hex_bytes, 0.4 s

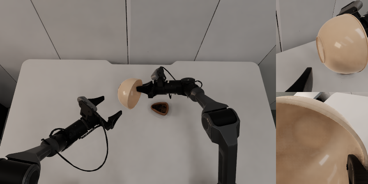R 23 883 432, -93 33 14, 32 57 75, 5. L -96 817 319, 70 25 67, 72 -21 -67, 100. Camera 1043, 2 91 42, 100 -2 0

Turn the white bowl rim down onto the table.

82D81C7F77FA8347CAFFF7D883181B7D27E97E1000
